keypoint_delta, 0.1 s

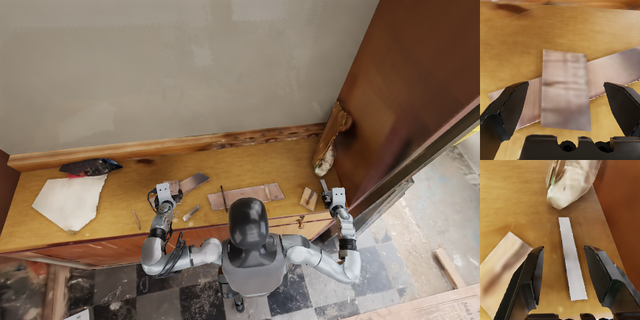R 363 1041 393, -5 52 85, 100 1 5, 41. L -331 1025 399, -15 61 78, 98 0 19, 81. Camera 1907, -2 88 48, 100 2 0

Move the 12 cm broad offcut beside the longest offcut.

R507500498501501500510500499 L502500501501499503493497499
